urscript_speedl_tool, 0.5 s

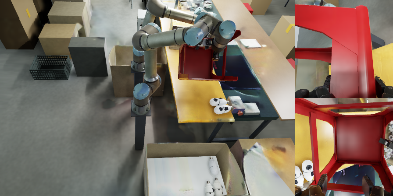R 451 742 985, 17 85 50, 5 -51 86, 56. L 461 997 1374, -42 63 -66, 1 73 69, 64. Camera 1304, 4 77 64, 100 -5 0

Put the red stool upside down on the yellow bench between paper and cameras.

speedl(in_tool([0.017, 0.094, 0.131, -0.22, 0.14, 0.14]), a=5) # right
rq_move(91) # right
speedl(in_tool([-0.108, 0.008, 0.133, -0.05, 0.15, 0.13]), a=5) # left
rq_move(187) # left
